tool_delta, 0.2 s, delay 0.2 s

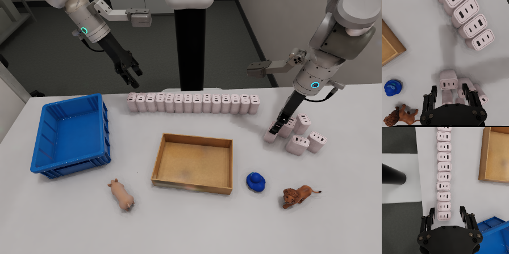R -167 378 478, 42 90 -7, 1 -9 -100, 57. L 237 438 349, -8 100 6, 57 -1 82, 58. Camera 510, -1 79 61, 100 2 0

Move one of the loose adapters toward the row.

R500500500500500500501 L500500518500489501499
